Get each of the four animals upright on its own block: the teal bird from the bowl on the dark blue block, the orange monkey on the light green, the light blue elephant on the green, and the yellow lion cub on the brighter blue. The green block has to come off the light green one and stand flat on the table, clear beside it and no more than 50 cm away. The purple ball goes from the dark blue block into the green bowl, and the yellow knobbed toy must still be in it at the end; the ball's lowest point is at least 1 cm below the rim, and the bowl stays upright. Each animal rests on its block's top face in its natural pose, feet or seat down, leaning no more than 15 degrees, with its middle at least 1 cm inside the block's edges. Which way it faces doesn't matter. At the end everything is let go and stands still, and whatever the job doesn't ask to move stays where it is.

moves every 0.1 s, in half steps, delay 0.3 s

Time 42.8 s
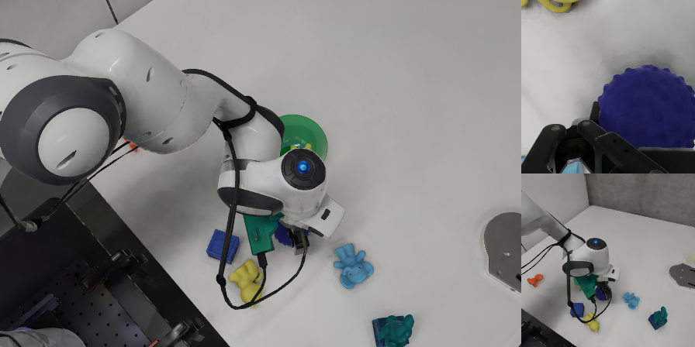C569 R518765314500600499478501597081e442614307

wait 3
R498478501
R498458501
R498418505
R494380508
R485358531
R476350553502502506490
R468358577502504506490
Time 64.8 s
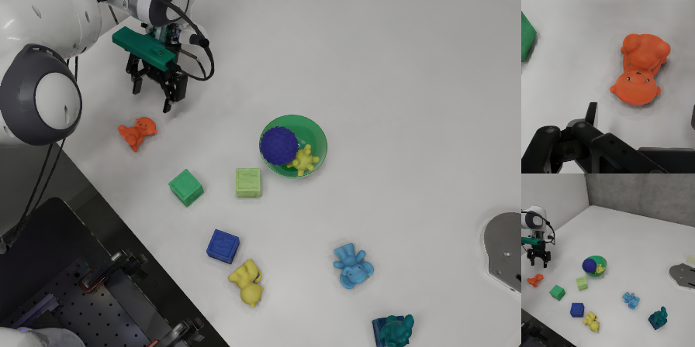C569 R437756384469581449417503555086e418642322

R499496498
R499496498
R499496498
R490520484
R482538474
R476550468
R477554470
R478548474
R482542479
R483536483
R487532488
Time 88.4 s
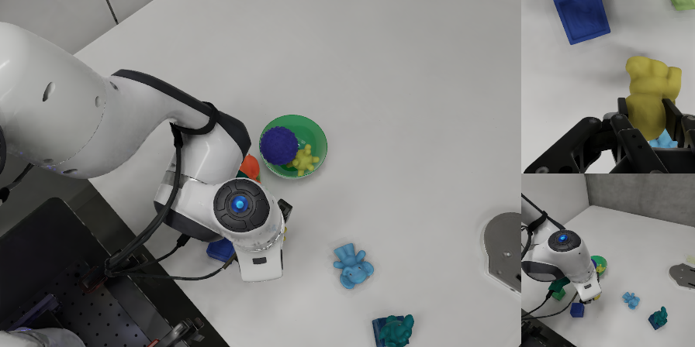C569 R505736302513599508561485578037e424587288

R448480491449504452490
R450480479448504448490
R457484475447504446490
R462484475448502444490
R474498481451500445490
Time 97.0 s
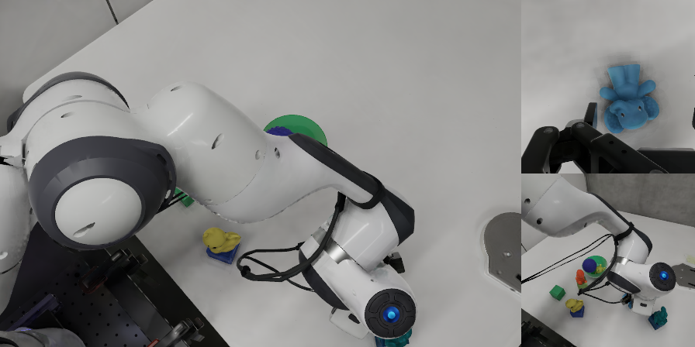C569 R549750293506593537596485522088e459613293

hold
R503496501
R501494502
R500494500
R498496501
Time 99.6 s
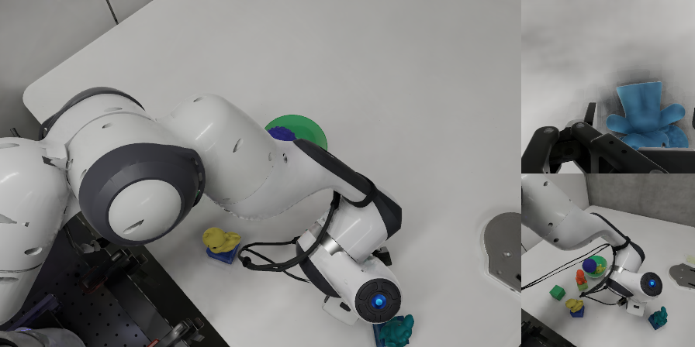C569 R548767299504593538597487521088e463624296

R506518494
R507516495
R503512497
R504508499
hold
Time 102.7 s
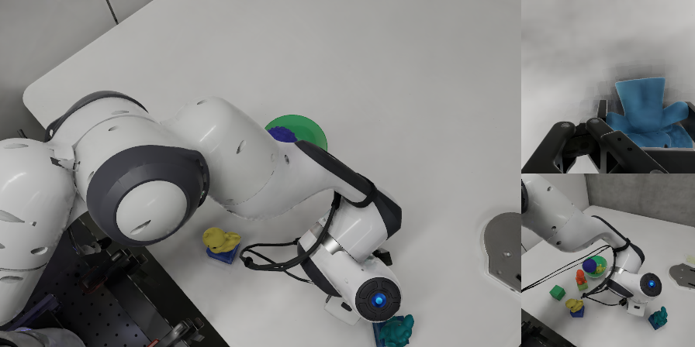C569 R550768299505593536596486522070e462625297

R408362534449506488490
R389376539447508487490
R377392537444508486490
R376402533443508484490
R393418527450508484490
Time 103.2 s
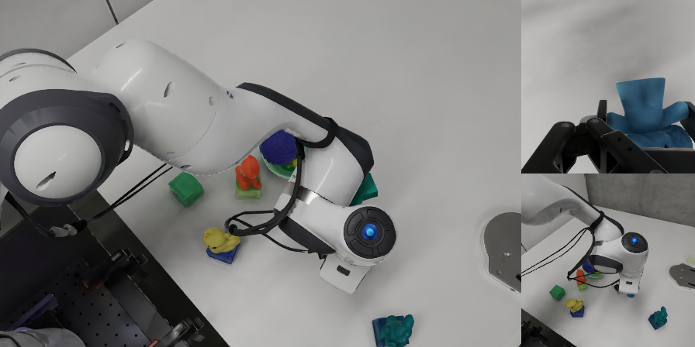C569 R544743302511598515595486526070e444610302

R411432523455506482490
R428442517460506482490
R460456506469508485490
R463458509468508486490
R458460515465506485490
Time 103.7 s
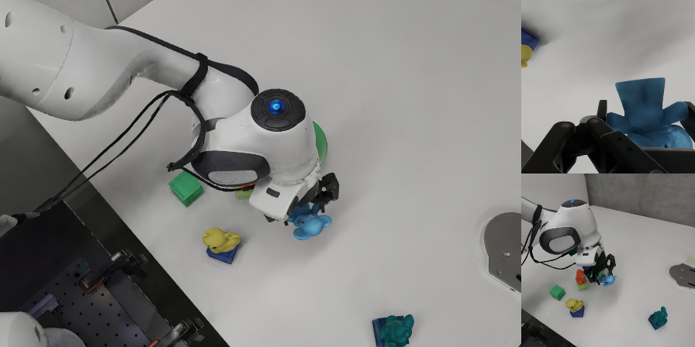C569 R520729311517597485595488530070e410604308

R447456525462506484490
R461460527469504483490
R456462532468504482490
R454462533466504480490
R446462538463506479490
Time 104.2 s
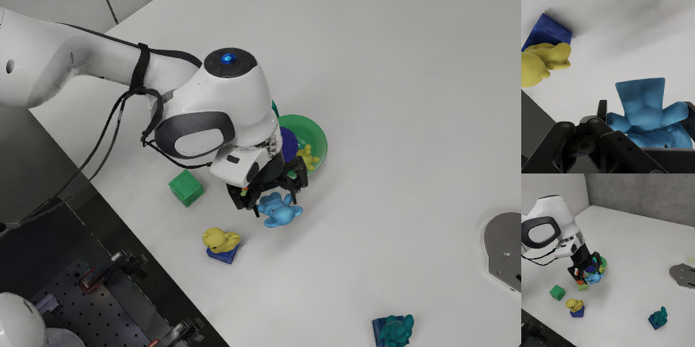C569 R506725314521592466595490531070e391610310

R462464537470504481490
R460468542469504479490
R456472543467504478490
R444474547465504478490
R460476544472502480490
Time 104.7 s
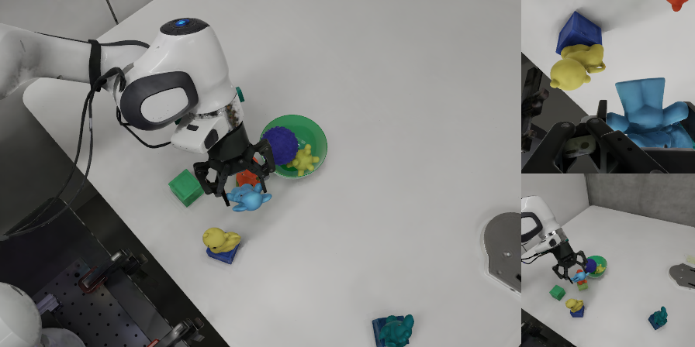C569 R494724318524584452594491532070e378617309

R457486547469500479490
R453494546467502478490
R441500550464502477490
R457498547471502478490
R457504547471500478490
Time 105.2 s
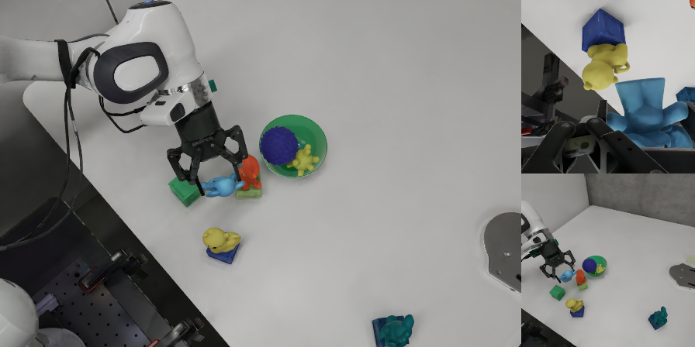C569 R482724322528574438594493533070e369626308

R455512546467500478490
R447520548464502477490
R463514545471500478490
R471528544471500478490
R478542540467500478490
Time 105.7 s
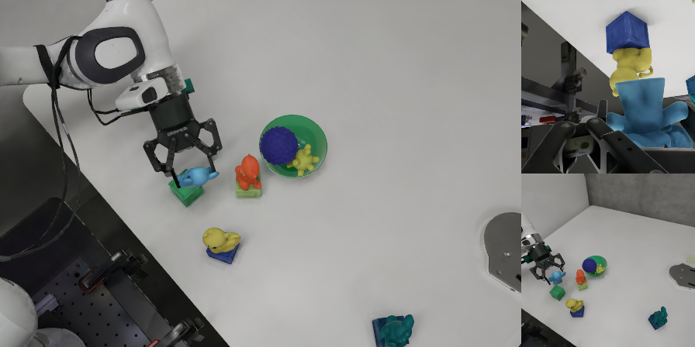C569 R470728327530560426594494534070e365635309

R476552540465502478490
R487542536471500478490e550574533
R501542532476500481490e554564532
R507536527481500481490
R509530526484502484490
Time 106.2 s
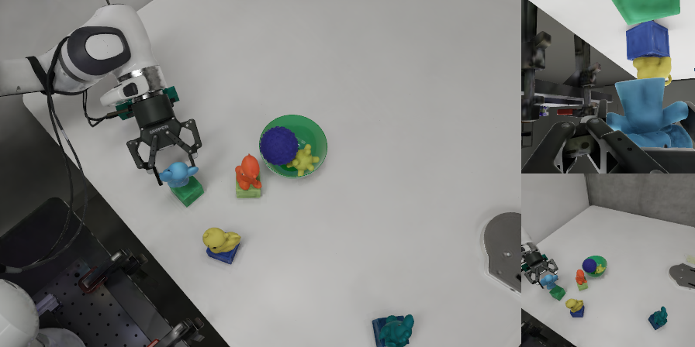C569 R461737331533544417594495535070e367647312

R509526525486500486490
R510522522488500485490e548528521
R507518521490498484490e545518520
R505514520491500486490
R503510520493500487490
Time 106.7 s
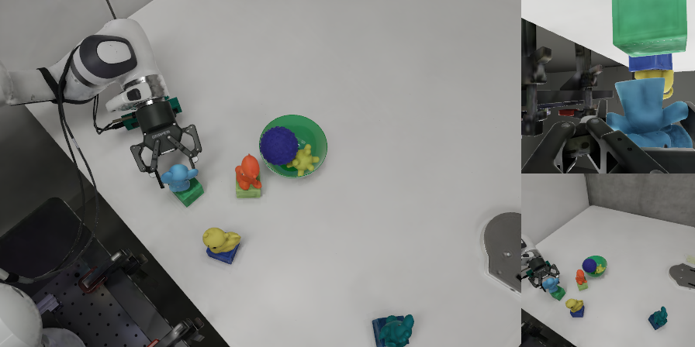C569 R460745332534535413593496535070e373655315

R503506520493502487490
R504506518493500487490e539512514
R506504517493500487490e539508514
R505502515496500489490
R503494514499502490490
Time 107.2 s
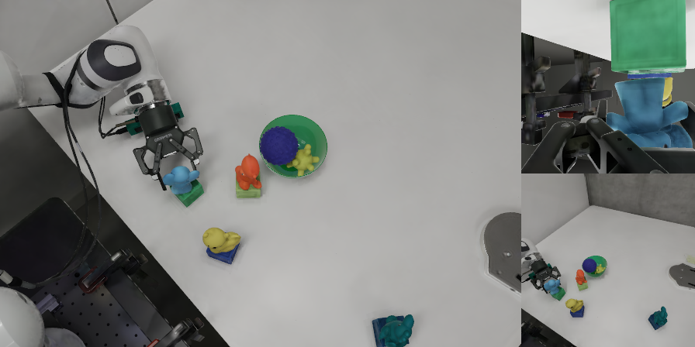C569 R460750332535531412593496536070e378656317

R502490516499502490490
R502490516499500490490
R501490515499500490490
R500494513499500492490
R500496506
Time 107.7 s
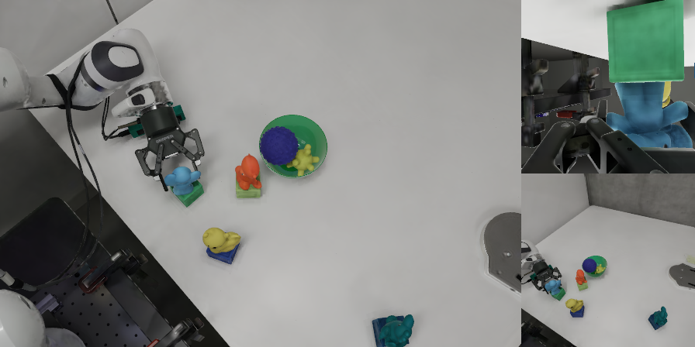C569 R461751333536529411593495536070e381657319

hold
hold
hold
hold
hold
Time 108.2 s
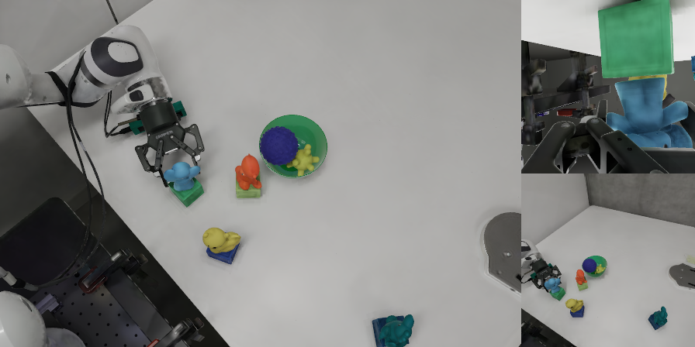C569 R461750335537527411593491536070e383657319

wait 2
R500500500500500500518
R500500500500500500518
R500500500500500500518
R500500500500500500510
R495494515e517488507
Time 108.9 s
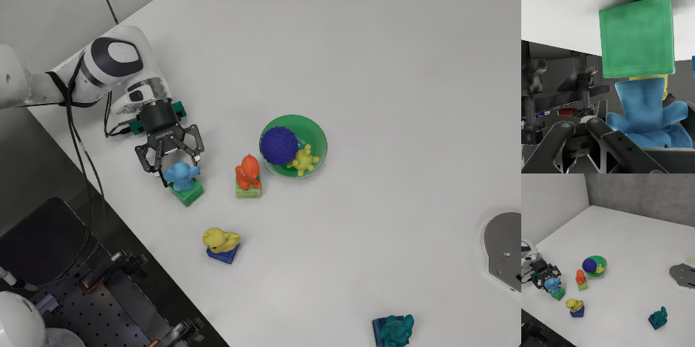C569 R461750335537527411593491536073e383657319

R489490529e524490508
R477484555
R467476575
R471478574
R472454576
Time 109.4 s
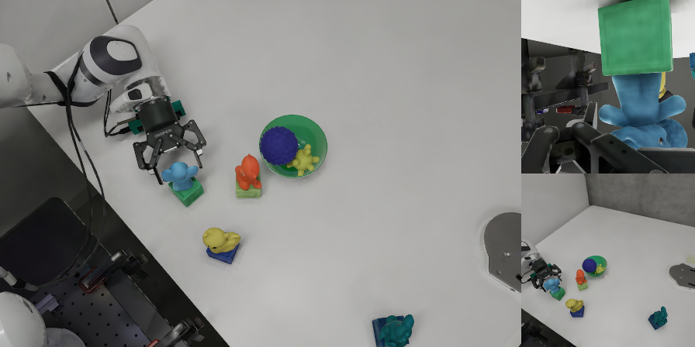C569 R460749336538525411592491537088e384657319

R475432573
R481404555
R487382541
R491410522
R493444509500500506500
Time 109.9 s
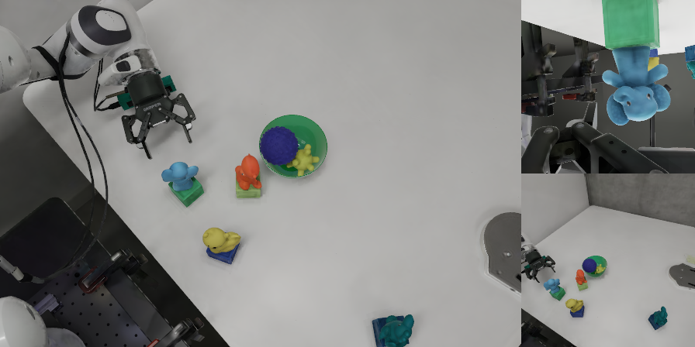C569 R455740348537526411593491536088e389657321

R493478498500498506500
R497496491498498505500
R499502490495498504500
R497502492496496506500
R496502495497496503500e495492498
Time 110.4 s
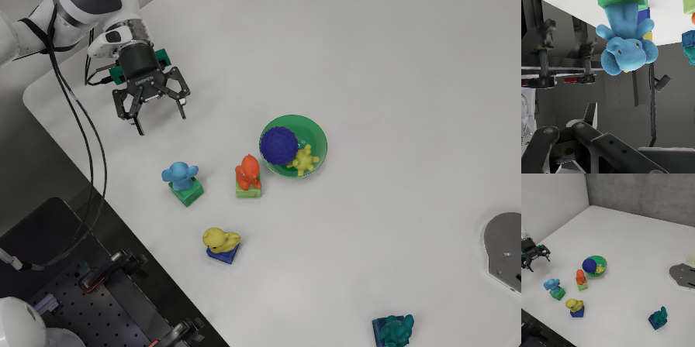C569 R454727353536528411593489535088e389650321

hold
hold
hold
R501500504
hold
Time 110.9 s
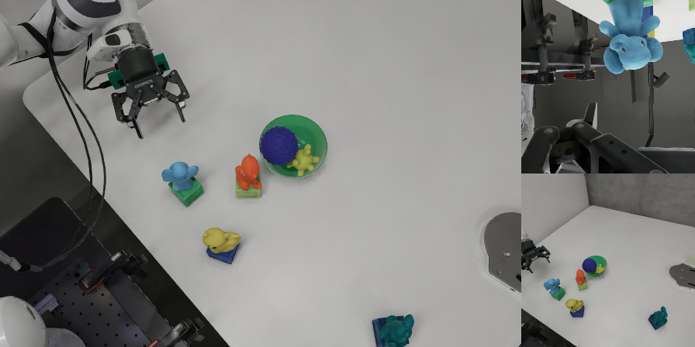C569 R453727352537525411593491536088e388650321

hold
hold
hold
R502504499
R503504501
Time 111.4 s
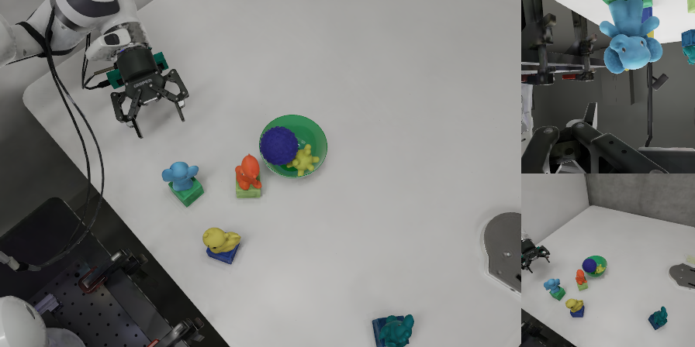C569 R453727352538526411593492537088e388649321

R503502501
hold
hold
hold
hold
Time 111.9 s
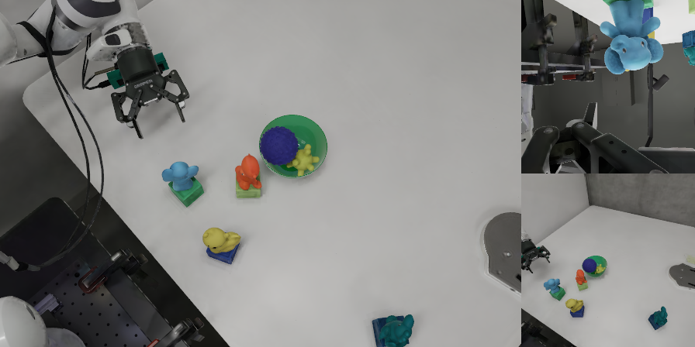C569 R454727352537527411593492536088e388649321

hold
hold
hold
hold
hold
hold
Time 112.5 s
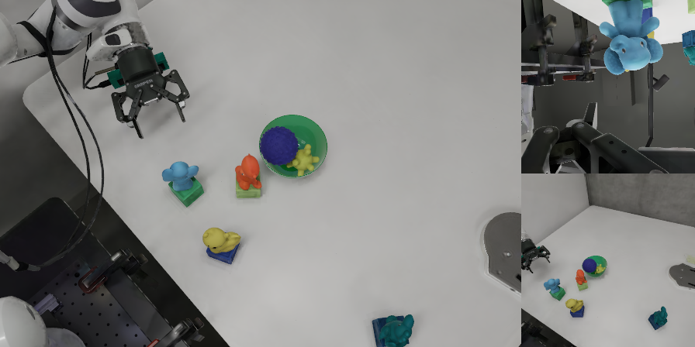C569 R454727352537527411593491536088e389649321

hold
hold
hold
hold
hold
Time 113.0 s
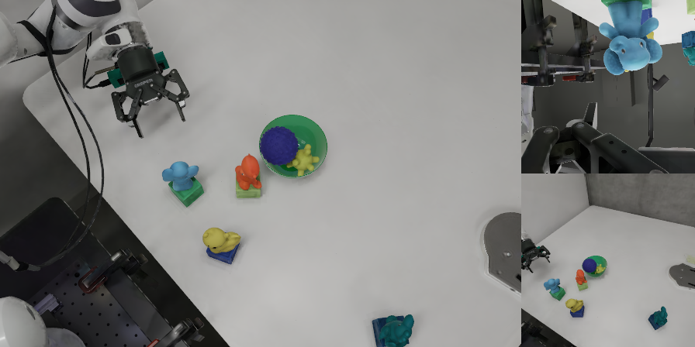C569 R454727352537527411593491536088e389649321

done
